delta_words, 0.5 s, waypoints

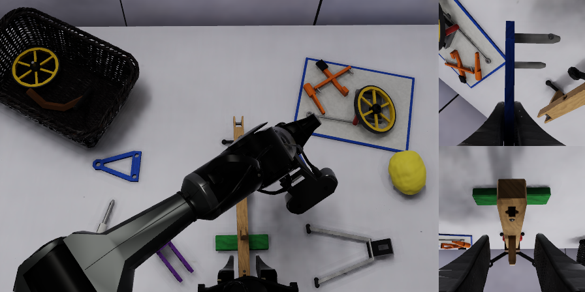R 40 848 168, -1 71 71, -100 0 -2, 35. L 102 781 350, 23 83 50, -77 47 -43, 5. Camera 931, 0 92 40, 100 0 0

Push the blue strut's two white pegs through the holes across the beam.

R right 0 tipaway 0 close 1 L right 15 down 38 away 19 tipaway 15 cw 17 tipleft 28 close 5
